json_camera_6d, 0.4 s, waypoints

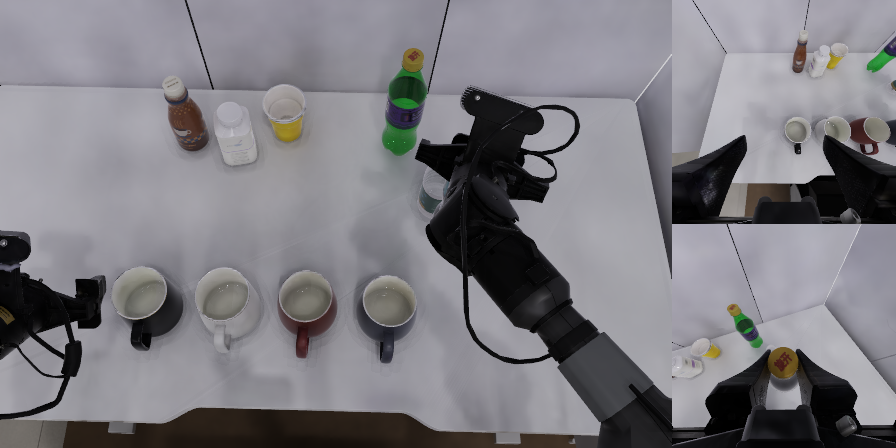R 179 -88 730, 27 -40 87, 93 34 -14, 29. L -330 71 715, 1 -22 97, 100 2 -1, 99. Camera 947, 0 -40 -92
{"right": {"position": [0.179, -0.088, 0.730], "rotation": [0.245, -0.850, -0.466, 0.930, 0.342, -0.135], "gripper": 0.029}, "left": {"position": [-0.330, 0.071, 0.715], "rotation": [0.018, -0.975, -0.223, 1.000, 0.020, -0.008], "gripper": 0.099}}

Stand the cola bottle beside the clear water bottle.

{"right": {"position": [0.257, -0.118, 0.782], "rotation": [0.364, -0.797, -0.482, 0.833, 0.510, -0.215], "gripper": 0.000}, "left": {"position": [-0.330, 0.071, 0.715], "rotation": [0.019, -0.975, -0.223, 1.000, 0.021, -0.007], "gripper": 0.100}}
